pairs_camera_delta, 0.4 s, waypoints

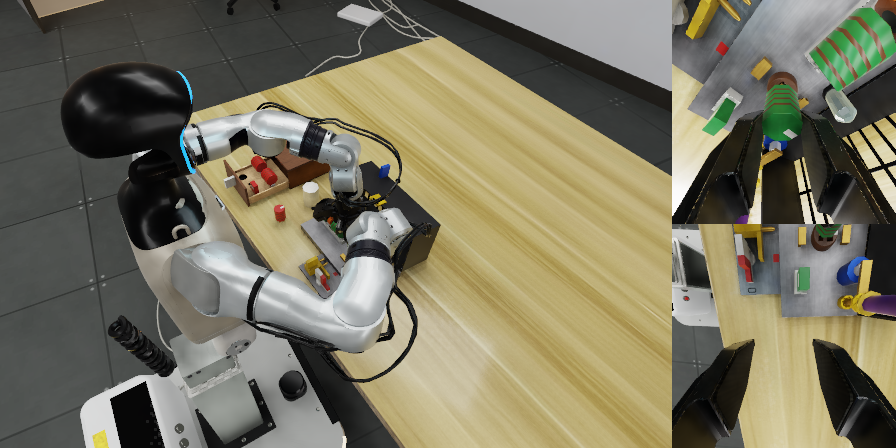R 57 85 806, -16 46 87, 84 -40 36, 43. L 36 29 920, 11 67 73, 19 -74 65, 24. Camera 790, 0 -65 -76

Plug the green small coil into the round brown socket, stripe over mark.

R: position x=+0 y=+0 z=+0 rotation rx=+0.0 ry=+0.0 rz=-0.1 grip=+1 | L: position x=+2 y=-1 z=+0 rotation rx=+0.1 ry=+0.4 rz=-0.1 grip=-24
